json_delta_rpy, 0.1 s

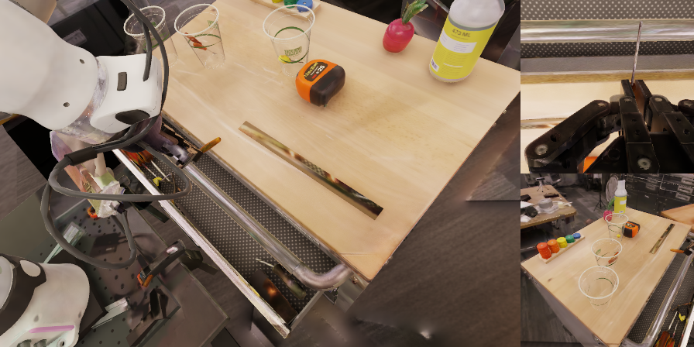R 363 -45 62, 29 1 -96, -2 100 1, 9. Camera 320 -372 451, 20 46 -86, 71 -68 -20

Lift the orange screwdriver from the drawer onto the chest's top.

{"arm": {"position": {"x": 3.3, "y": 4.7, "z": -1.0}, "rotation": {"roll": -0.3, "pitch": -0.7, "yaw": -4.2}, "grip": 0.00}}
